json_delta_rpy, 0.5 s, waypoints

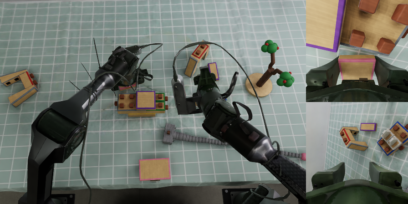R 320 -163 200, 71 -3 -70, -69 -20 -69, 46. L 412 67 35, 16 5 -99, -26 96 1, 63. Camera 3 -12 856, 38 -1 -93, -3 -100 0

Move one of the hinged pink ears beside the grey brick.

{"right": {"position": {"x": -0.1, "y": 0.0, "z": 0.0}, "rotation": {"roll": 0.0, "pitch": 0.1, "yaw": 0.0}}, "left": {"position": {"x": -0.7, "y": -6.5, "z": -1.2}, "rotation": {"roll": -0.4, "pitch": -0.2, "yaw": -0.8}, "grip": 0.28}}
